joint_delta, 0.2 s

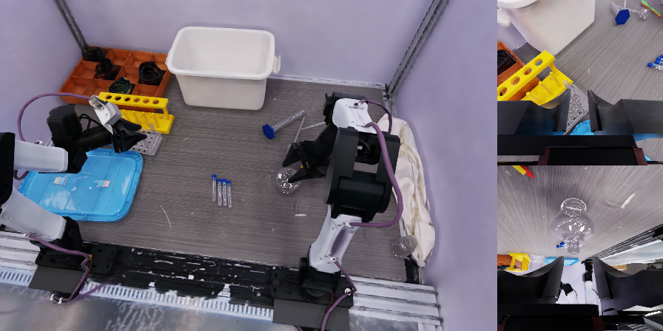R joints -4 104 76 -73 -20 65, 277 -229 104, -15 35 -92, -94 -35 2, 51. L joints 7 87 25 43 53 23, 354 222 111, 67 -71 -20, -74 -66 -12, 29. Camera -171 -168 828, 53 7 -85, 13 -99 0

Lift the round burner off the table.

R497515487541500497499 L500500500500499500501
